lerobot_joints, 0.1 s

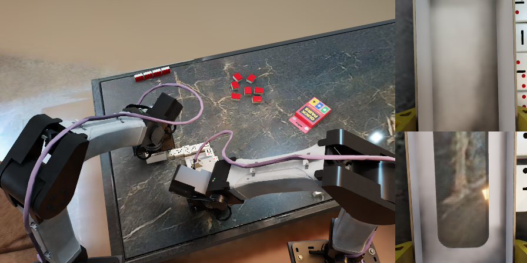R joints 68 103 58 -35 17 55, 168 -18 18, 33 4 -94, 20 -98 3, 62. L joints -36 105 62 -30 -19 -44, 336 127 33, 42 9 -90, 18 -98 -1, 58. Camera -124 33 792, 54 -4 -84, -8 -100 0
{"right_j1.pos": 68.2, "right_j2.pos": 102.8, "right_j3.pos": 57.6, "right_j4.pos": -34.9, "right_j5.pos": 17.0, "right_j6.pos": 55.2, "right_grip.pos": 66, "left_j1.pos": -36.2, "left_j2.pos": 105.2, "left_j3.pos": 62.4, "left_j4.pos": -29.8, "left_j5.pos": -18.6, "left_j6.pos": -43.9, "left_grip.pos": 61}

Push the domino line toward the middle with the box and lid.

{"right_j1.pos": 68.4, "right_j2.pos": 103.0, "right_j3.pos": 57.9, "right_j4.pos": -34.8, "right_j5.pos": 17.1, "right_j6.pos": 55.4, "right_grip.pos": 63, "left_j1.pos": -36.2, "left_j2.pos": 105.3, "left_j3.pos": 62.8, "left_j4.pos": -30.2, "left_j5.pos": -18.5, "left_j6.pos": -44.0, "left_grip.pos": 59}
